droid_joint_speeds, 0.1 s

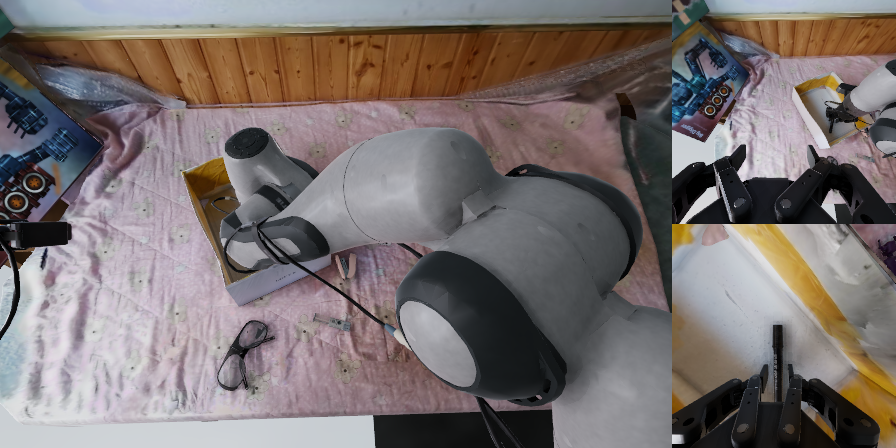R joints 26 39 15 -103 -15 140 66, 503 107 26, 0 -1 -100, -31 -95 0, 33. L joints 8 -64 5 -163 -1 128 11, 347 365 385, 49 0 -87, 0 -100 0, 89. Camera 110 -26 845, 48 0 -88, 0 -100 0

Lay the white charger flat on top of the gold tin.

[-0.13, -0.36, 0.08, -0.13, 0.14, -0.21, -0.14, 0.52, 0.00, 0.00, 0.00, 0.00, 0.00, 0.00, 0.00, 0.00]
